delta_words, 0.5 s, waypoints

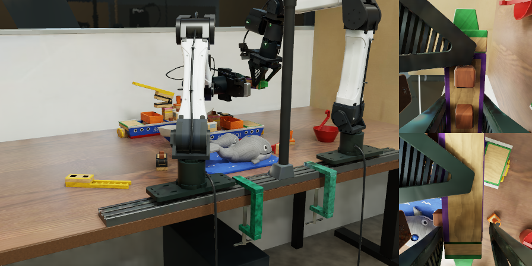R 195 165 1343, -20 96 21, 69 -1 72, 48. L 151 171 1374, 86 -1 51, 1 100 2, 31. Camera 379, 0 24 97, 100 0 0

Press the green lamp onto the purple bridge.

R right 7 up 39 near 9 ccw 1 open 1 L left 4 away 2 ccw 2 close 12
